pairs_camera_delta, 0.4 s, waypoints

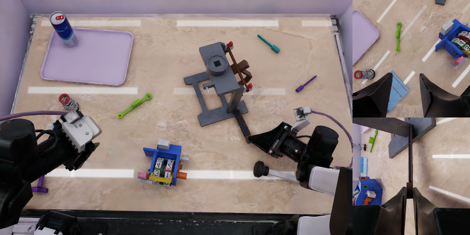R 236 62 904, -63 -48 60, 58 21 78, 9. L -200 43 693, 56 -40 73, 64 77 -6, 40. Camera 907, -2 -37 -93

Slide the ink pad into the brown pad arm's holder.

R: position x=+9 y=-24 z=-5 rotation rx=+4.4 ry=+2.7 rz=+1.0 grip=-9 | L: position x=-56 y=-12 z=-8 rotation rx=-5.3 ry=-2.5 rz=-21.4
